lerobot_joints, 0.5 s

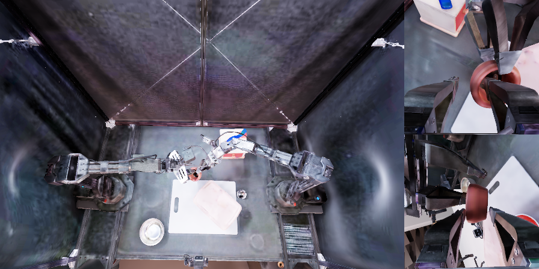R joints -30 3 20 69 53 -17, 78 4 220, -43 74 -51, 37 -37 -85, 36. L joints 10 -9 26 13 35 -28, 91 44 211, 21 -61 -77, -89 -44 11, 33. Camera -164 3 1142, 42 -1 -91, 1 -100 1
{"right_j1.pos": -29.7, "right_j2.pos": 3.5, "right_j3.pos": 20.2, "right_j4.pos": 69.4, "right_j5.pos": 52.6, "right_j6.pos": -16.8, "right_grip.pos": 56, "left_j1.pos": 10.2, "left_j2.pos": -9.2, "left_j3.pos": 25.9, "left_j4.pos": 12.6, "left_j5.pos": 34.7, "left_j6.pos": -28.1, "left_grip.pos": 52}

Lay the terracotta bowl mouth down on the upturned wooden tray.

{"right_j1.pos": -29.0, "right_j2.pos": 2.8, "right_j3.pos": 17.6, "right_j4.pos": 61.0, "right_j5.pos": 53.1, "right_j6.pos": -10.6, "right_grip.pos": 0, "left_j1.pos": 8.1, "left_j2.pos": -16.9, "left_j3.pos": 26.1, "left_j4.pos": 14.4, "left_j5.pos": 42.4, "left_j6.pos": -29.7, "left_grip.pos": 53}
